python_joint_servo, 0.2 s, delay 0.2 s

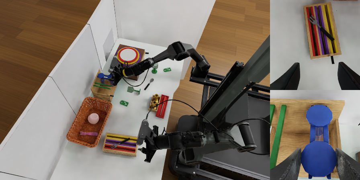R joints 33 134 -106 -49 32 65, 561 -45 137, 75 4 -66, 7 -100 1, 42. L joints 18 53 -41 -14 50 26, 237 344 241, 54 0 -84, 1 -100 0, 50. Camera 206 568 1107, 15 -50 -85, -96 -29 0
right.servo_j([0.574, 2.331, -1.843, -0.850, 0.554, 1.127])
right.gripper.move(0.042)
left.servo_j([0.322, 0.923, -0.720, -0.249, 0.877, 0.458])
left.gripper.move(0.050)

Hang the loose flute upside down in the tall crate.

right.servo_j([0.555, 2.386, -1.931, -0.792, 0.567, 1.066])
right.gripper.move(0.000)
left.servo_j([0.322, 0.923, -0.720, -0.249, 0.877, 0.456])
left.gripper.move(0.051)
